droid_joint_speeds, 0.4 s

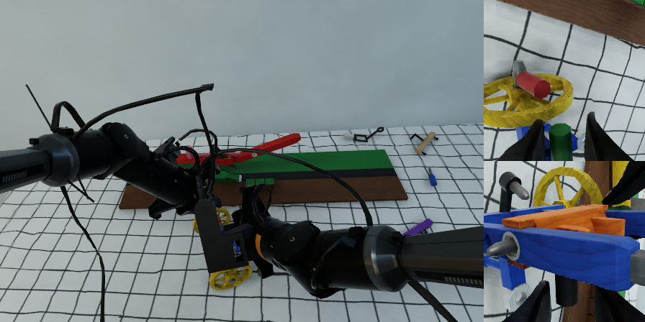R joints 58 103 -56 -91 21 30, 303 53 92, 66 40 -64, 63 17 76, 25. L joints -14 97 -61 -40 42 -6, 342 109 100, 20 -50 -84, 25 -81 54, 22. Camera -9 26 550, 72 3 -70, 0 -100 -5

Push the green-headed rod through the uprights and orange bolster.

[-0.01, -0.39, 0.14, 0.49, 0.13, -0.40, 0.74, 0.05, -0.07, -0.01, 0.04, 0.07, -0.02, 0.77]
